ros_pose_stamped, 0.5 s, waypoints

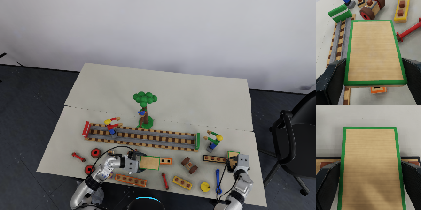R 336 -416 28, 73 -2 -68, -3 -100 0, 67. L 268 51 116, 20 -85 -49, -90 3 -42, 63. Camera 49 -21 1073, 49 3 -87, 9 -100 1
right_pose: {position: {x: 0.3359, y: -0.4163, z: 0.0282}, orientation: {x: 0.916, y: -0.014, z: 0.401, w: 0.007}}
right_gripper: {position: 0.0666}
left_pose: {position: {x: 0.2677, y: 0.0509, z: 0.1156}, orientation: {x: 0.521, y: -0.689, z: 0.461, w: 0.203}}
left_gripper: {position: 0.0635}

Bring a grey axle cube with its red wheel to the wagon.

right_pose: {position: {x: 0.3209, y: -0.4132, z: 0.0348}, orientation: {x: 0.919, y: -0.014, z: 0.394, w: 0.003}}
right_gripper: {position: 0.0685}
left_pose: {position: {x: 0.2674, y: 0.0508, z: 0.1153}, orientation: {x: 0.521, y: -0.689, z: 0.460, w: 0.203}}
left_gripper: {position: 0.0224}
